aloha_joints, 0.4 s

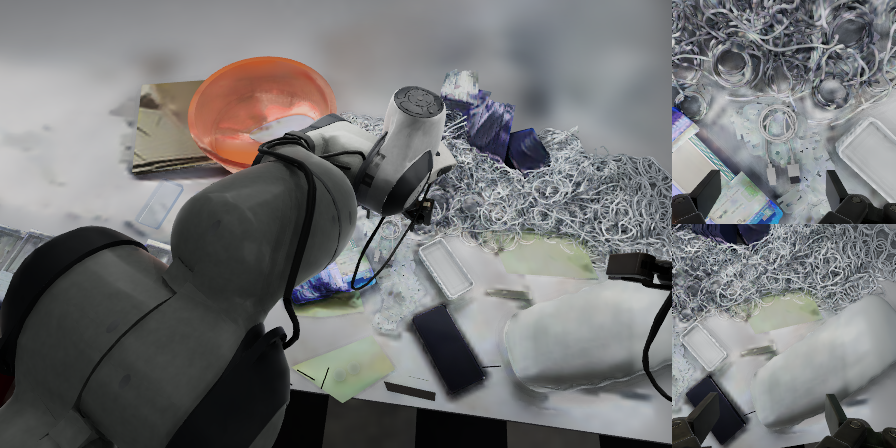R joints 15 -47 -20 -154 -21 126 18, 399 -361 345, 33 -6 -94, -17 -98 0, 88. L joints -37 33 7 -99 -6 131 -15, 580 -32 104, 0 -2 -100, -21 -98 1, 88. Camera 152 30 898, 46 6 -89, 12 -99 0
[-0.642, 0.571, 0.126, -1.724, -0.105, 2.285, -0.259, 1.00, 0.257, -0.825, -0.353, -2.691, -0.375, 2.205, 0.321, 1.00]

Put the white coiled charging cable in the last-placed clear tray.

[-0.650, 0.647, 0.128, -1.655, -0.096, 2.279, -0.281, 0.99, 0.257, -0.825, -0.353, -2.691, -0.375, 2.205, 0.321, 0.99]
